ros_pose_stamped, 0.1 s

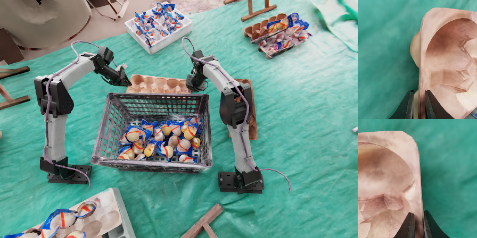R 465 -163 46, 3 31 -95, -12 -94 -31, 8. L 495 196 47, 3 -56 -83, -3 -83 56, 10. Camera -21 -138 788, 38 4 -92, 5 -100 -2
right_pose: {position: {x: 0.4648, y: -0.1630, z: 0.0463}, orientation: {x: -0.986, y: 0.061, z: -0.007, w: 0.157}}
right_gripper: {position: 0.0076}
left_pose: {position: {x: 0.4951, y: 0.1959, z: 0.0468}, orientation: {x: 0.956, y: -0.012, z: 0.019, w: 0.292}}
left_gripper: {position: 0.0102}

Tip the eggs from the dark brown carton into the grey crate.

right_pose: {position: {x: 0.4826, y: -0.1563, z: 0.0439}, orientation: {x: -0.981, y: 0.057, z: -0.035, w: 0.181}}
right_gripper: {position: 0.0056}
left_pose: {position: {x: 0.5129, y: 0.2044, z: 0.0448}, orientation: {x: 0.956, y: -0.016, z: 0.049, w: 0.290}}
left_gripper: {position: 0.0055}
